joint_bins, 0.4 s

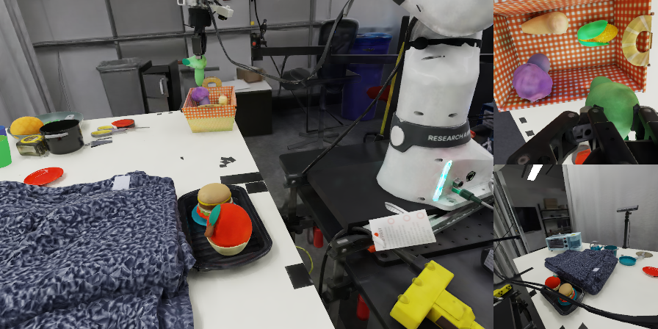R joints -32 54 -51 -71 49 106 -69, 353 -659 225, 11 3 -99, 26 96 6, 26. Camera 416 467 416, -16 -87 -46, -98 20 -5

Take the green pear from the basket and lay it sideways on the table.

143 112 130 96 155 136 158 0
